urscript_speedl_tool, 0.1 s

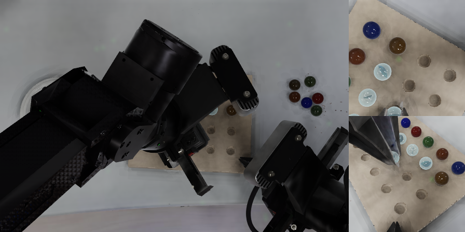R 80 674 153, -69 49 53, 61 0 79, 0. L 8 669 196, 36 91 21, 50 1 -87, 13. Camera 691, -1 95 30, 100 1 0

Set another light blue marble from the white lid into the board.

speedl(in_tool([0.002, -0.007, 0.004, 0.00, 0.00, 0.00]), a=5) # right
rq_move(255) # right
speedl(in_tool([0.000, 0.000, 0.000, 0.00, 0.00, 0.00]), a=5) # left
rq_move(225) # left
